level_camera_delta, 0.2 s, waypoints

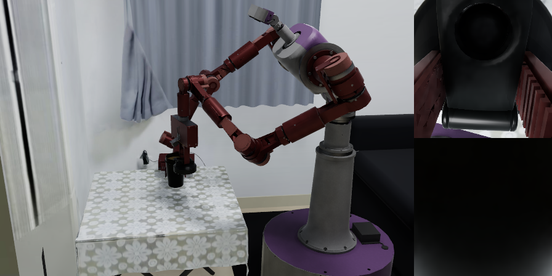R -135 854 1887, 2 6 -100, -100 -1 -2, 75. L -88 719 1733, 0 100 -1, -44 1 90, 32. Camera 904, 0 34 94, 100 0 0

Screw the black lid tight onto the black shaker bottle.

R500500500500500500459 L494478520500504500468
